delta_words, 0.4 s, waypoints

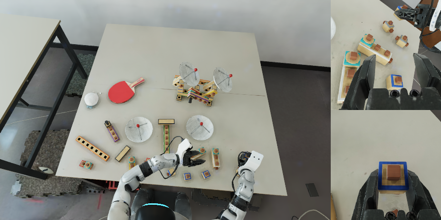R 421 951 247, 36 51 78, 90 4 -44, 31. L 182 914 231, 95 26 16, 28 -50 -82, 51. Camera 1050, 1 88 47, 100 -1 0

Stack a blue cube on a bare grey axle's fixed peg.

R right 19 down 16 away 11 cw 6 close 31 L right 4 up 5 near 5 tipnear 3 ccw 1 tipright 3 open 1
